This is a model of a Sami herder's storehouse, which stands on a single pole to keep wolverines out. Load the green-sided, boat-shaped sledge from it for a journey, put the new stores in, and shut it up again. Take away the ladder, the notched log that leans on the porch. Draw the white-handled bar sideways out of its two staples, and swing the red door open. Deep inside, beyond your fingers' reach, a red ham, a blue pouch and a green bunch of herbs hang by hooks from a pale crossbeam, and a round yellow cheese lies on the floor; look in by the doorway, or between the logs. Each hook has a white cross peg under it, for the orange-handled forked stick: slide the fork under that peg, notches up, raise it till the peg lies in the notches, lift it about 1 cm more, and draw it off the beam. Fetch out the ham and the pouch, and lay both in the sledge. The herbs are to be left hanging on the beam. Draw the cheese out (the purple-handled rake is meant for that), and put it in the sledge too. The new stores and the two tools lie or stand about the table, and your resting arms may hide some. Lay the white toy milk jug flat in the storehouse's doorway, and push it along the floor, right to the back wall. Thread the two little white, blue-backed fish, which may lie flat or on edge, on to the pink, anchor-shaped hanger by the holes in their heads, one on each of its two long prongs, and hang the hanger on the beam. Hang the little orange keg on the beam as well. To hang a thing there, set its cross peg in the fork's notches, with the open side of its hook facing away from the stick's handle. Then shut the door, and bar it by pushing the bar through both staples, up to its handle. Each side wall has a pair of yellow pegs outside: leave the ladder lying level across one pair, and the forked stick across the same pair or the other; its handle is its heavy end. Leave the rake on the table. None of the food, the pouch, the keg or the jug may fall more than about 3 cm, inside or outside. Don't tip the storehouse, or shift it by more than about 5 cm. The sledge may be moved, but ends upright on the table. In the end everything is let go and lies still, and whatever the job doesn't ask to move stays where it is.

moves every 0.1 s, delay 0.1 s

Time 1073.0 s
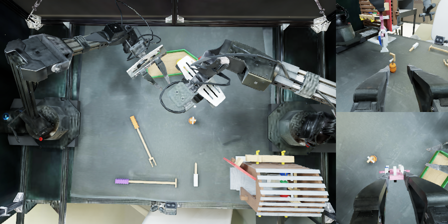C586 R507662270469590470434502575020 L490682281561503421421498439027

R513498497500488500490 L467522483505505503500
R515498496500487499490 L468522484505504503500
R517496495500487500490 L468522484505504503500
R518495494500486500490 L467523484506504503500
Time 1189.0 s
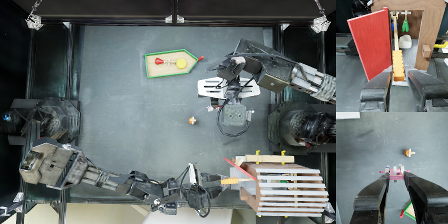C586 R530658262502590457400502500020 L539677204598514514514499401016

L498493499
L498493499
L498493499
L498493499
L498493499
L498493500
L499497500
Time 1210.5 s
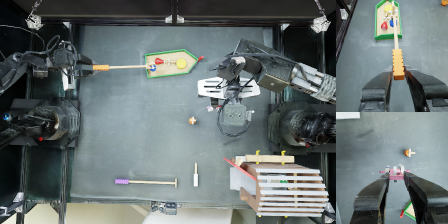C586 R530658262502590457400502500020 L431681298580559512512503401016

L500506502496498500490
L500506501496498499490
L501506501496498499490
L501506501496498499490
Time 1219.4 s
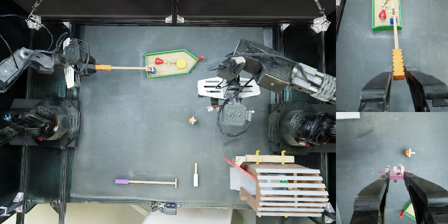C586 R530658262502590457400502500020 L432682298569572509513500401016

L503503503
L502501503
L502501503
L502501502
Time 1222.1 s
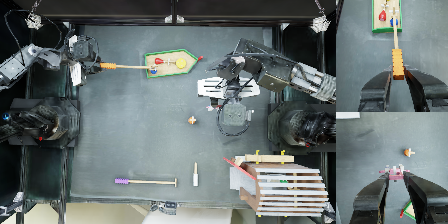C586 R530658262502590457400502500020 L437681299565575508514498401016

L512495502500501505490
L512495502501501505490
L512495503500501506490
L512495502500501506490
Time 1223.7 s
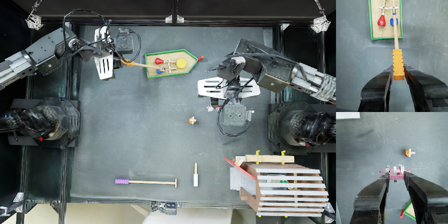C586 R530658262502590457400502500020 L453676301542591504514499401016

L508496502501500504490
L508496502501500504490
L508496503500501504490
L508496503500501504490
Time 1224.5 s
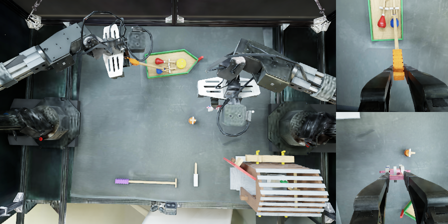C586 R530658262502590457400502500020 L458676302533594504514499401016

L500497502
L500497501
L500498501
L500497502
L500497502
L500498501
L500497502
L500497502
L500497502
L500498501
L500497502
L500497502
L500497502
L500497501
L500497501
L500497502
L500497502
L501497501
L500498501
L500497501
L500497501
L500498502
R497500493 L499494502
R495501486501501499490 L498493501
R491502473 L496488501
R490502463502502500490 L494484501
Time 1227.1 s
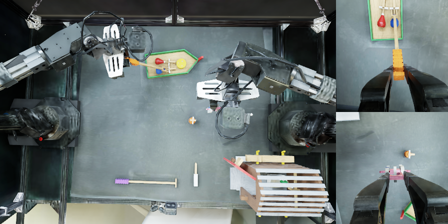C586 R529659260502591458400503501020 L457675301532595503514499401016

R492502465 L494482502
R494501464501501500490 L492480502502500498490
R494501462501502500490 L490479502502500497490
R496500466 L490480503502499497490
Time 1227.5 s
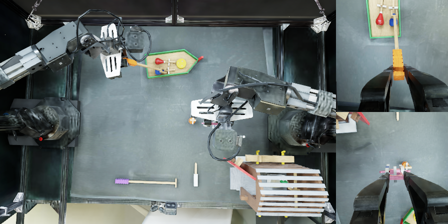C586 R526660249502591459400504503020 L456673300531595502513498401016

R497499463501501501490 L479482501503499491490
R499500462500502501490 L468484499504500486490
R500499468 L469487499503499487490
R502499466500501501490 L470490495502498486490
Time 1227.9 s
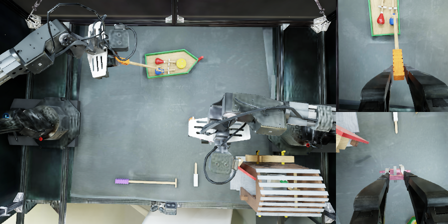C586 R524660235502592460400504505020 L449667300541591504512499401016

R502499464500503501490 L471493487502500483490
R502499472 L478494490502500487490
R503499471 L489497482501499486490
R504499470499502501490 L500499470500502483490
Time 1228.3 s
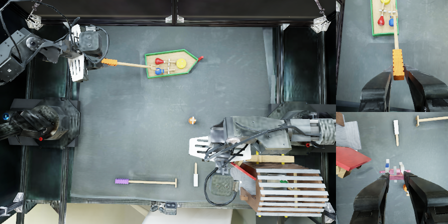C586 R524661225501592460400504507020 L441665298554584505511499401016

R506499466 L506498462501503480490
R507498467499501501490 L510499461500503481490
R506498475 L510500468500503485490
R506498479 L512501466500504485490
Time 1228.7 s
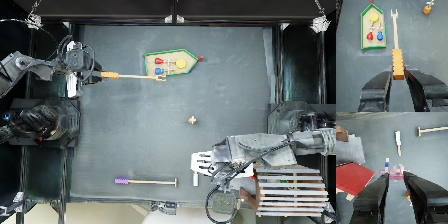C586 R526661215500592460401504509020 L443664287571571504508498400016

R506498478499502501490 L512502463500504484490
R506498481 L510502467499503486490
R506498481 L511502467499503486490
R506498482499501501490 L512503465499503485490
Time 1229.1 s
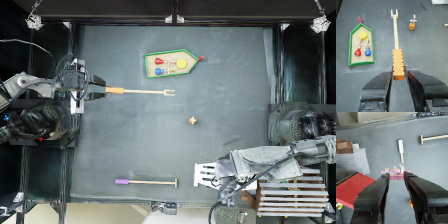C586 R528661207499591459401504511020 L448664274584555500502497400016

R506499484 L510503468499503487490
R503499488 L510502467499503486490
R500499491499501501490 L511502466499503485490
R499499493 L510503468498503486490
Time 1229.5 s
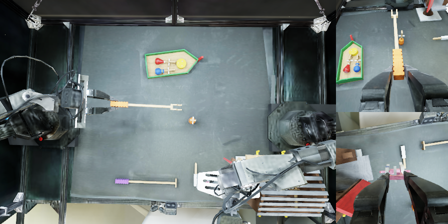C586 R529661203499591459401504511020 L453663263592538496496499400016

R499500493 L507504473496502489490
R498500494 L505504479496500492490
R498500494 L505504482496500493490
R497500495 L504504481496500495490
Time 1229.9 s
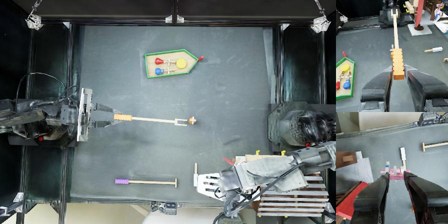C586 R529661201499591458401504512020 L457663253597524493492502400016

R497499495 L504502482495500495490
R497500495 L503502480495501497490
R496499496 L503502479496501498490
R497499496 L502502479
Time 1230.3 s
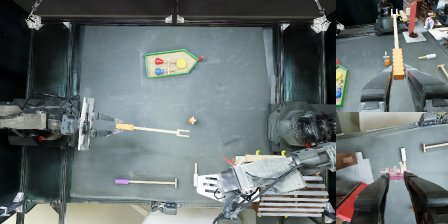C586 R529661200499591458401504512020 L458661246598517491491501400016

R497499497 L501503479
R497499497 L501502478497500502490
R497498497 L501501477497500503490
R497498497 L503501471497500502490
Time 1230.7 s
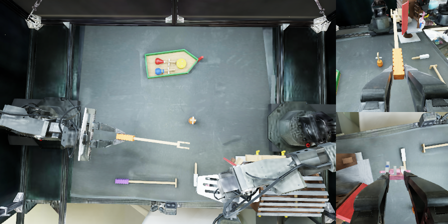C586 R529661200499591458401504512020 L459662238598518489489501401016

R497499497 L503504465
R497499497 L504510462499500501490
R498499497 L504513463500500501490
R497499497 L504514468501500501490
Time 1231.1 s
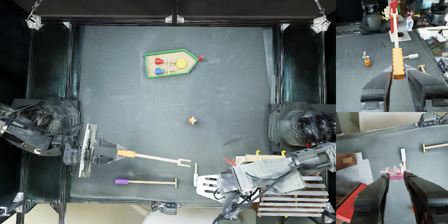C586 R529661200499591458401504512020 L459664227597519487488498401016

R498499497 L504517469501501500490
R497499498 L505519470
R498499497 L505518473501501499490
R498499497 L510513478
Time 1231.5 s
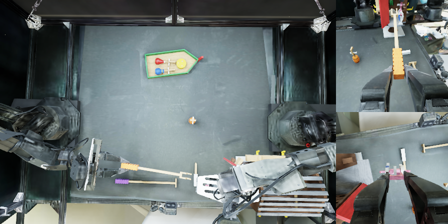C586 R529661200499591458401504512020 L460671216597522487488497401016

R497499498 L513509483502502499490
R497499498 L514506487
R497499498 L514502494
R498499497 L513499498
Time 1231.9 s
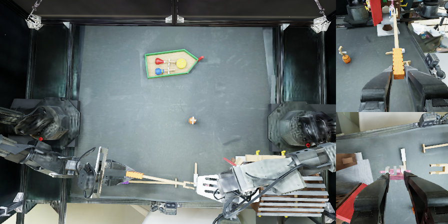C586 R529661200499591458401504512020 L464675208596523486486498401016

R497498498 L513496501
R498499498 L511497501
R498499498 L511497501
R499499498 L510497500
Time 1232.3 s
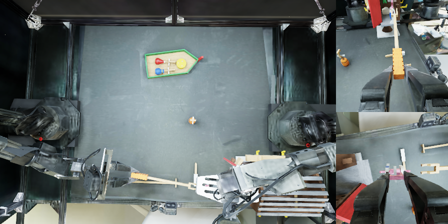C586 R528661200499591458401504512020 L467675208596522486486498401016

R499499498 L510497500
R499499498 L507496501
R499499498 L504497502
R499499498 L502498502
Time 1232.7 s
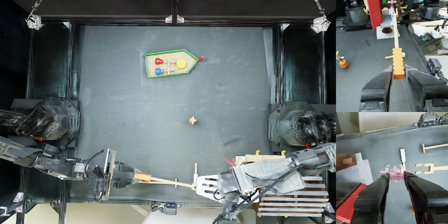C586 R528661200499591458401504512020 L470675207596522486486498401016

R498499499 L501498501
L502497502
L502497502
L502498502
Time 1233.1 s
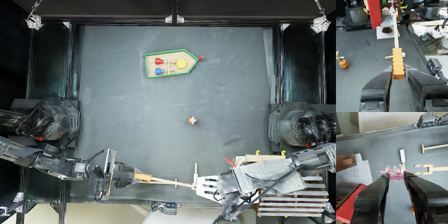C586 R528661200498591458401503512020 L470675207596522486486498401016

L501498503
L502497502
L501498502
L501498502
L501498502
L501497503
L501498502
L502497502
L502497502
L501498502
L501498502
L501497502
L501498502
L501498503
L501498502
L501498502
L501497503
L501498502
R499500500 L501497502
R498501500 L501498503
R494501500 L501498502
R492501500 L501498502
R491501499 L501498502
R491501501 L501498503
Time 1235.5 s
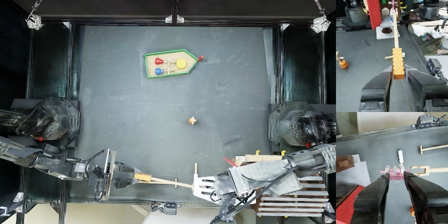C586 R526661199498591458401504512020 L470675207596522486486498401016

R492500501 L501498502
R492501501 L501498502
R492500501 L501499502
R492500502 L501499502
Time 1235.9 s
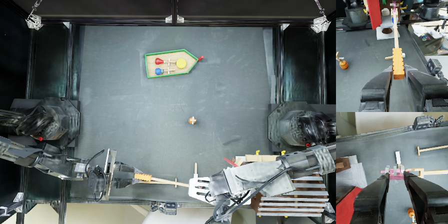C586 R523661199498591458401504512020 L470675207596522486486498401016

R495499502 L501499502
R498500502 L500499502
R499499502 L501498501
L501498502
